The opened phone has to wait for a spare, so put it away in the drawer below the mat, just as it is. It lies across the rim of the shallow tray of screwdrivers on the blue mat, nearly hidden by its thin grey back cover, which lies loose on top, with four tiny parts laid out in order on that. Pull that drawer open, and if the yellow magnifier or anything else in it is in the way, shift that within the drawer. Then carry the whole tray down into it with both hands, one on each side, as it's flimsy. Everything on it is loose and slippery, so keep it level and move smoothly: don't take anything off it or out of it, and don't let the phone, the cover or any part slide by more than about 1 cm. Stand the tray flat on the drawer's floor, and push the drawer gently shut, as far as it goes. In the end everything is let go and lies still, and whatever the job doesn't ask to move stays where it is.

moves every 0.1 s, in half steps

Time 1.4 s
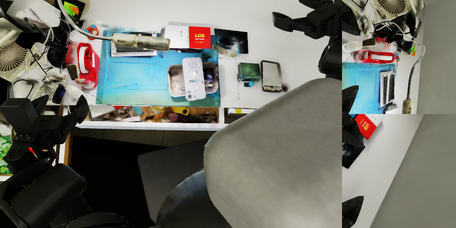C580 R583667364460558571588502548093e597658249 L425668297501561579600500499093e463655186

L504504499
L508510499498500500500
L526528495494500501492
L539542491490500499492
L563564488486502498481
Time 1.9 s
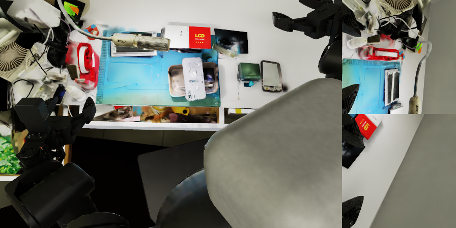C580 R583667364460558571588502548093e597658249 L430675296500564576600501500086e466654184

L575576486484502500484
L589588483482502498476
L592590482479502497482e520492479
L594594482479504497476e515494488
L591592482480504499483
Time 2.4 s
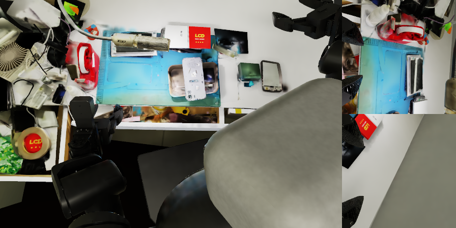C580 R583667364460558571588502548093e597658249 L449696293499576565600501499054e472653179

L589592483480502499476
L591592484480502499483
L573588489480502499483
L556586493482502498490
L528576500484502500493e494514531
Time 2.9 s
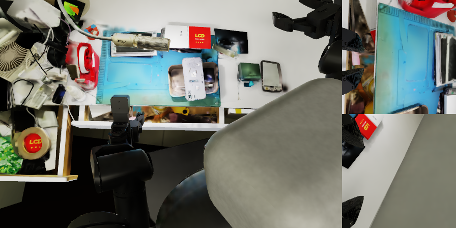C580 R583667364460558571588502548093e597658249 L466718290500586551600501498030e478655183

L519570504486502500500e486514534
L502550500488500502500
L501540494490500499500
L501522480
L502510466
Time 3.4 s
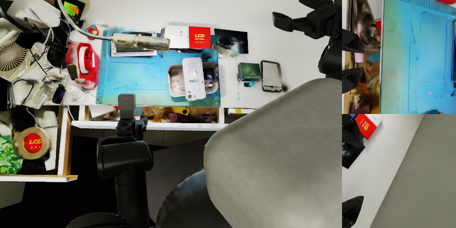C580 R583667364460558571588502548093e597658249 L467728289500589545600501497027e477656187

L501504441
L500508417e488464423
L500512387e487446399
L496512372
L497514361494500501500
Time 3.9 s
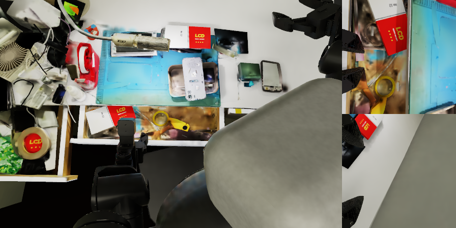C580 R583667364460558571588502548093e597658249 L468726272501588547600500497027e476646168

L497514361494498501500
L498514357492498501500e488392403
L498514357492498501500e475386414
L498512357492502499500
L498512359492500499500
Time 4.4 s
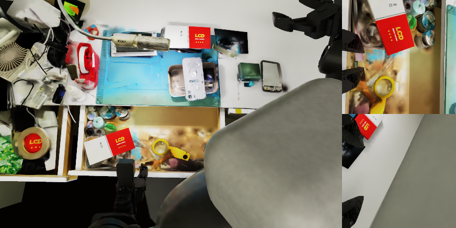C580 R583667364460558571588502548093e597658249 L468727241501588548600500497027e475619145

L499512377492500501500
L499514395492500501500e466424474
L499512430492500501500e454452486
L498508454494502501500
L501504478
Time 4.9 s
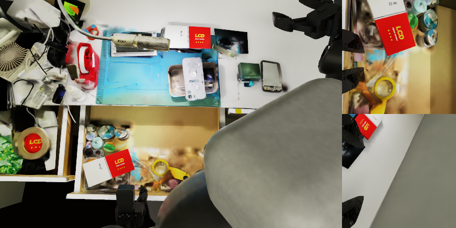C580 R583667364460558571588502548093e597658249 L468728224500589545600501497027e470605139

L500502488
L499504492e490498501
L499504492
L499504492
L499504492
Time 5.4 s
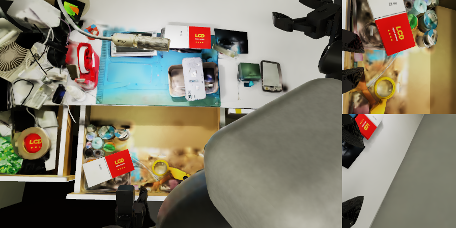C580 R583667364460558571588502548093e597658249 L468728224500589545600501497027e469604139

L499504492
L499504492
L499502494
hold
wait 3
R498502498 L501496504
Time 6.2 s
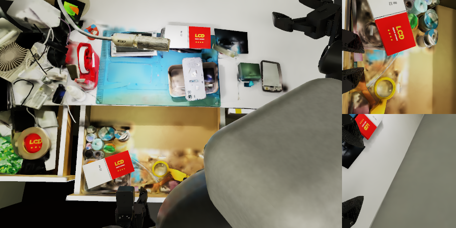C580 R583667364460558571588502548093e597658248 L468728223500590544600501497027e469604139

R498504496 L501490508
R491510489496504502500 L501468522
R484516484494506503500e505500489 L501448538e474488499
R473526475491506505490e500502482 L502432562e472496502
R469532466489508505490 L507430570506502497500
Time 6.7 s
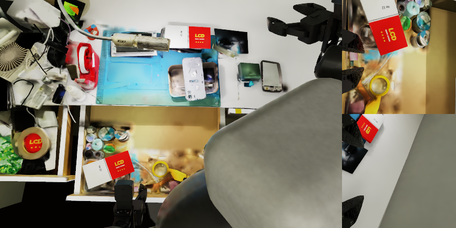C580 R581670361461560570589506545092e597659247 L468721226500591542600501498027e466602139

R460540459487512508484 L515444589507498495500
R454546453485512508488 L517460601507498493500
R451548450485512510485 L528470621509496491500
R449548450485512512489 L531476633511496489500
R453550448485512512485 L538476644512494486500e511638587
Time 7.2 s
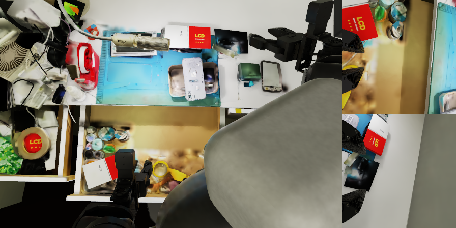C580 R568682349464566566593519532068e590660237 L475714250507590543600492501027e469626150

R459548449485512510489 L535478645513494488500e515632605
R463550446483514510485 L532480643513496488500
R461554446483514512489 L536480641510494487500
R461558445484514514485 L538478640510494487500
R462562440483514512490 L540478640510494487500
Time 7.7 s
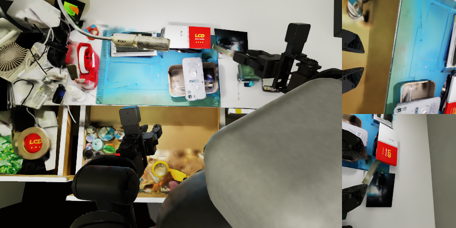C580 R557694337464570562593532518048e594658225 L483712281514587548598482504027e476652178

R463558444483512512485 L539480636510494487500e514552625
R454556443486510514490 L539480634508494487500e501538621
R462550452487508512487 L526484628507494489500
R462546452487506510492e514488464 L528482625508494487500
R474534467491506507491 L527482601507494489500
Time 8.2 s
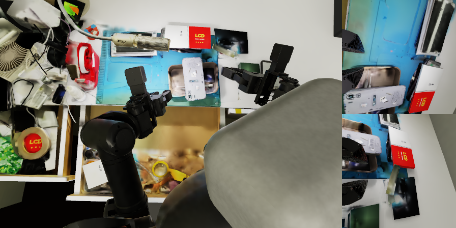C580 R548705326462572558590543506031e596656215 L492709309521583552595471508027e478660204

R478530471493502505495 L521486582505496493500
R488516483 L515490553505498495500
R491508489499502504500e534494496 L510488535506498497500
R497504494e536494499 L504490518e483500506
R501510492 L500490514e482500504
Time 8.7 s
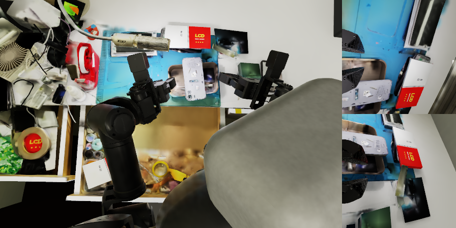C580 R545708323461572557589546504027e600654212 L495708318522581553595468508027e476660212

R498504496 L497494508
L499492508
L499492510
L499492510
L499494506
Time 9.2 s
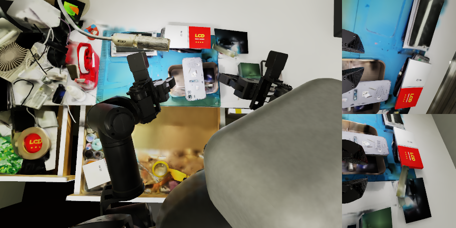C580 R545708323460572557589546504027e600654212 L495708318522581554595469508027e475660212

L501496504
hold
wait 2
R500504500 L502504500
R498510500 L504510499
R490524499e530498510 L510526499
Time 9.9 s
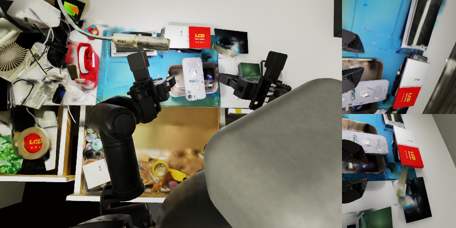C580 R545709324461572558589546503027e601654212 L495708320522580555595468509027e474660211

R484536500e536498516 L516542496e460498487
R481542492 L519544494e452496488
R479536495 L513546490
R484522498e524500517 L511532493
R488514500e535498520 L507522495
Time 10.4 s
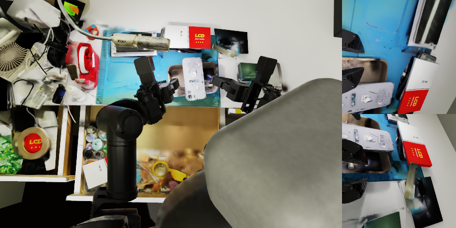C580 R541717323461572557589546503027e606654215 L498717320522581555595468508027e467660209

R496508499500498498472 L503512496498500498473e474496501
R496502499500498500472 L501506496498500498473e474496501
R498498502500498500481 L496504497498500502481
hold
hold
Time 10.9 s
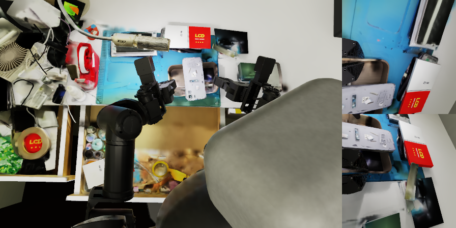C580 R541718323461572557589545504005e609653217 L498717319522581554594468509005e464660209

R498500498500500500496
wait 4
R498496500 L502498500
R498492500 L502494500
R497484494e527492507 L501484494e477496497
R497476488e535490506 L498476488e471494492
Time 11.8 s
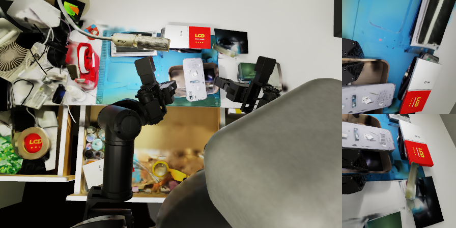C580 R541717322462573556589545503005e610653217 L499717318522582554594468510005e463659209

R491480475 L493482475
R487486463502496502496 L491490461
R486494441 L488498439502496500497
R483492432500496502496 L486498425
R481496418498494502496e531466456 L485500413500496500497e472472409
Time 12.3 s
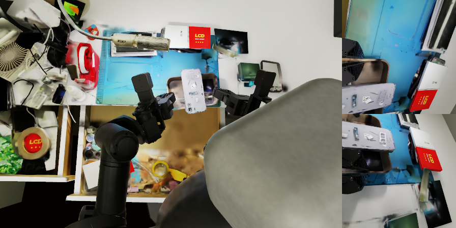C580 R540715310461573556590544505005e615648209 L497714305521581555594468511004e459656195

R479494416501494504496e535462455 L485498411500496500497e472466407
R479494412500494502496 L484500407500496502497
R478494410500494502496 L484500405500496502497
R479492412500494502496 L484498405500494500497
R479494412498494502496 L484500405
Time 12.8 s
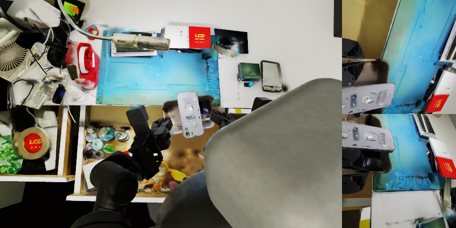C580 R537715291459573555590544509005e621639198 L494714284519581556594468514004e454646173

R479494418499496504496 L485500413498496500497
R481494426499496504496 L486500421e501438427
R483500442 L488506439500498502497e505450445
R484506456500496502496 L490510453
R489516473 L492522471500498500497
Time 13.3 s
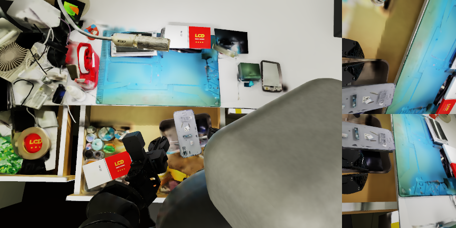C580 R534717274457573553589544512005e622632191 L492716267518581556593468517004e453632158

R492526483 L496530482
R493520493 L497524494
R492508499 L498514500
R492498503 L497504504
R493494505 L497498504
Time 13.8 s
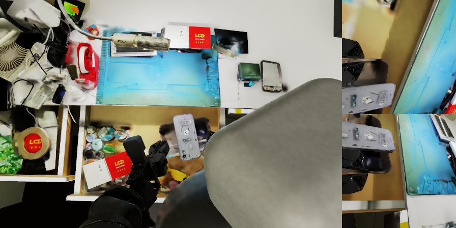C580 R534721272457574553589544512005e621632190 L491721265518581556593468517004e453632157

R493494505 L497496504
R493494505 L497496504
R494494503 L499498504
R494494503 L499498504
R496496501
R496496501
R496496501
R496498501
R498498498
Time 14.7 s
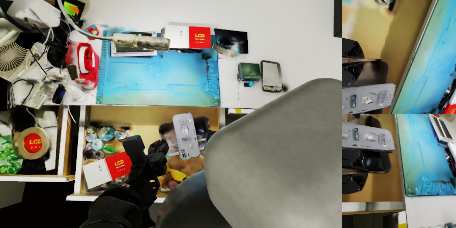C580 R533721273457573553589544512005e621633190 L491720265517581556593468517004e453632157

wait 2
R498504498 L500504500
R498508498 L500506500
R492520497500502500496 L494520499
R487532496500504500496 L488530502498504500497
R477542493498506500496 L478540503498508500497
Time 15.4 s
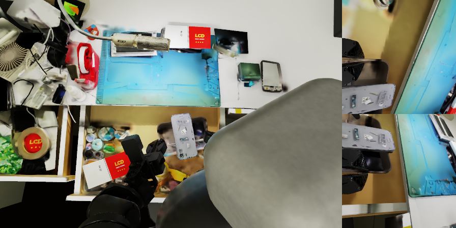C580 R531725273457572554589545510005e618634190 L489724266518581556594469515005e452633159

R469544492498508500496e467526508 L469542506500510500497
R466548490500510500496e465530512 L467546506500510500497
R466550490500510500496 L467548506498510500497
R475550491500506498495 L476548503498508500497
R483548494e483526524 L484546502
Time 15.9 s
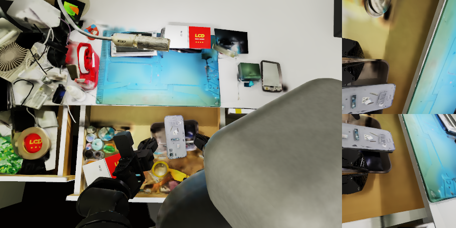C580 R524735271461572557589546503005e609640192 L481735268522581555595469508005e447636164

R494538497e502524530 L496536499
R498528498 L502526498
R502518500 L506516499
R504514498 L506510499
R502508498e512508519 L506504499
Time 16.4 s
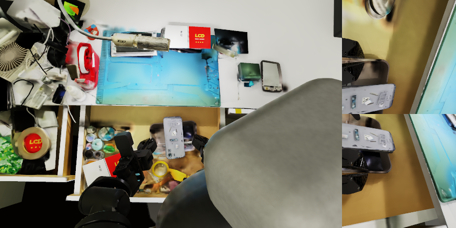C580 R523740271461572557589546503005e609643196 L480740268522581554595469508005e447638166

R502506498e512508517 L506500499
R502504498 L506500499
R504504498 L506500499
R504504498 L506500497
R504506498 L506500497
R504504498 L506500499
R504504498 L506500499
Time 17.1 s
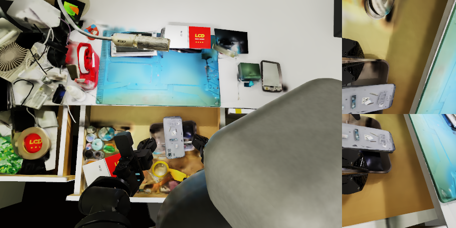C580 R523740271461572558589546503005e610644198 L480740268522581554595469508005e447638166

R502504498 L506500497
R502504498 L506500497
R502504498 L506500499
L504500499
L504500498
L504500498
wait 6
R500500500500502500521 L504500499500502498522
R500500500500502500521 L504500499500502498522
R502498502500502500518 L502500500500502500519
R509502505500502498507 L490502503500500502508
R509502505 L488500503
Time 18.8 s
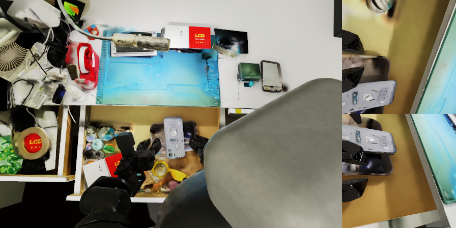C580 R522740270461572557589545503025e610644197 L482740267524581554594467507026e447638166

R507500505 L490500503
R504500503 L494500501
R502500502
R504494501 L496494501
R506488501 L494488499
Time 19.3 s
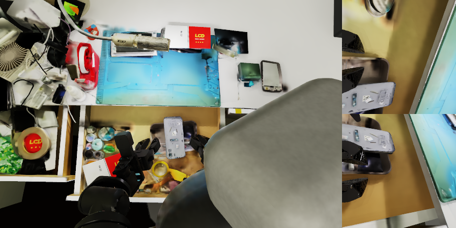C580 R523740271462572557589545503025e610644197 L481740268524581554594468507026e447638166

R516472500 L488466498
R524456499e547482504 L483448496
R530440500e559474503 L482432486503500508500
R530428500 L483426474504502514500
R535428504500496502500 L490426451504504514500
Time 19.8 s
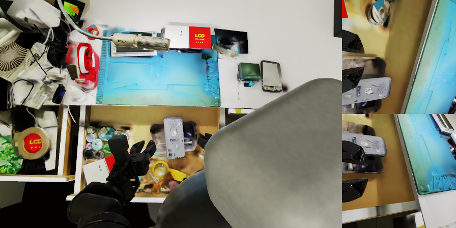C580 R529728271462572557589545502025e621639197 L478727265520581555596472507026e443630161

R540432511 L490426441504504516500e499418442
R542442531500490500500 L493446416502504514495e508404436
R542452545500484500500 L496462404501504510495
R542460559504484499500e552480542 L499488379499504508490
R533468554504486499500e539484537 L501500367499504506492
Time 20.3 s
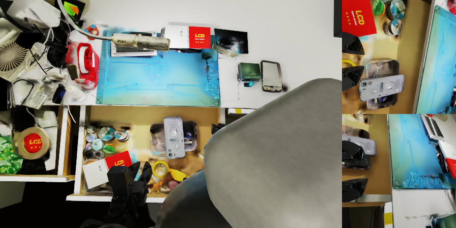C580 R540715280455573552588546512025e637631205 L475715243512581558599484501019e444604146

R523480535502492500500 L501510353497504504489
R513488523 L501510351497504504492e546408466
R503496508 L500510361499502506493e553430473
R501498504 L496512373499500506500
L500526405
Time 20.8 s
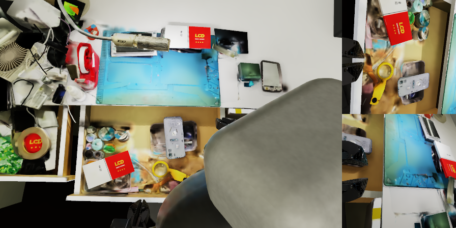C580 R542713283454572552588545514025e640630208 L474717212510581558599489498006e452587140

L501538431496502502500
L500550468500502502495
L500560488500500502495
L500546502e524544497
L503526506e520526497
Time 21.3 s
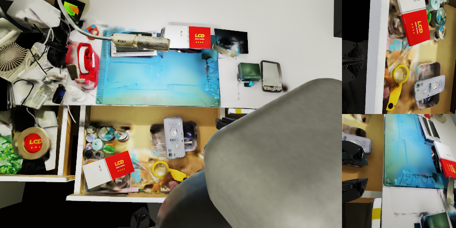C580 R542713284454572552588545515025e640630208 L474728205509581558600491497000e456594139

L502510502
hold
hold
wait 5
L501500504
L499500510
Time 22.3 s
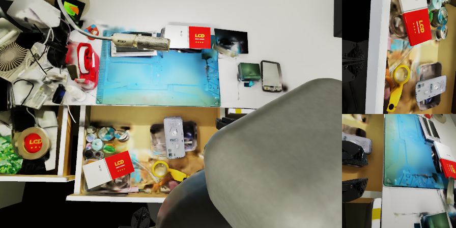C580 R542713284454572552588545515025e640630209 L474729205509581557600491497000e457596139

L499500524
L498498534
L497498541
L497498543
L497498555
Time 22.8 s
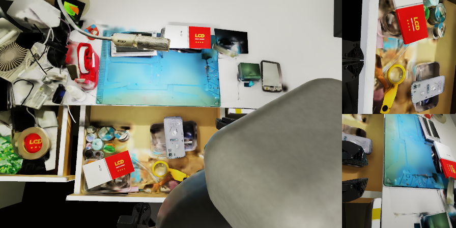C580 R542713284454572552588545515025e640630209 L475730211510582556599490497000e457598140

L497494569
L497488601506500499500
L497488617506500499500
L496486628508500501500e506562517
L494486630508500501500e511570521
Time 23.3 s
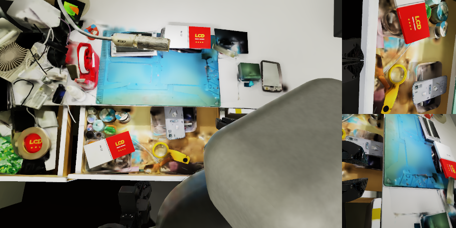C580 R542713284454572552588545515025e640630209 L475731232510583555599490497000e455610144

L494486628508498501500
L494486628508498501500
L496486628506500501500
L498486627
L498486627506500501500
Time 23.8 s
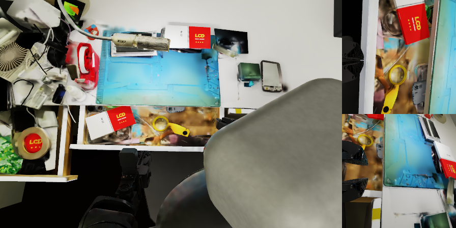C580 R542713284454572552588545515025e640630209 L475731258510583555599490497000e456629154

L498486627506498499500e517586568
L497486621506498499500e519580572
L498486615506498499500
L498488593506500501500
L497490575
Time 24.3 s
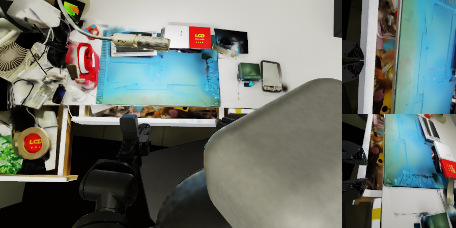C580 R542713284454572552588545515025e640630209 L475730281510582557599490497000e458645170

L498494551
L500496534
L499496526
L499496526
L499496522
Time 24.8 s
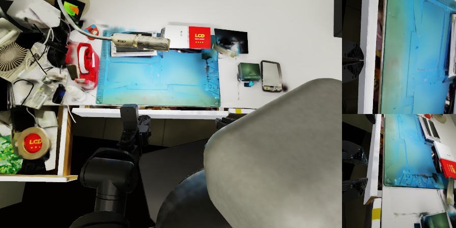C580 R542713284454572552588545515025e640630209 L475730289509582557600491497000e459650177

L500496518
L500494514
L500492512
L499488508
L499486504
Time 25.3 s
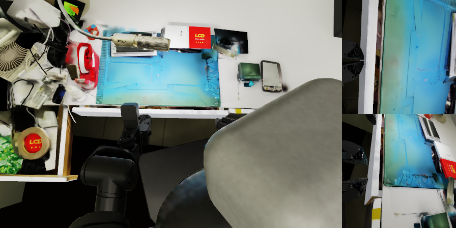C580 R542713284454572552588545515025e640630209 L475730290509582556600491497000e459650178

L498476486
L498470468
L496472454
L496474454e488466455
L496482468
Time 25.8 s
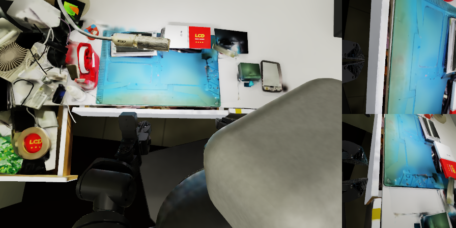C580 R542713284454572552588545515025e640630209 L475724282510581557599490497000e458645169

L496490482
L497494494
L498496498
hold
hold
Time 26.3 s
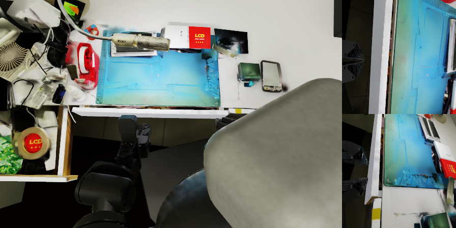C580 R542713284454572552588545515025e640630209 L475723280510581557600490497000e458643167

hold
hold
hold
hold
hold
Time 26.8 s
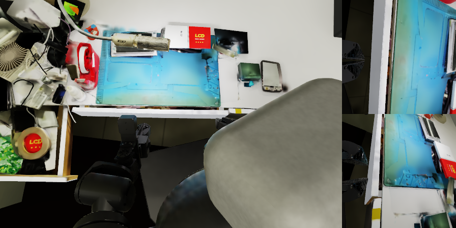C580 R542713284454572552588545515025e640630209 L475723280509581558600491497000e457643167

hold
hold
hold
hold
hold
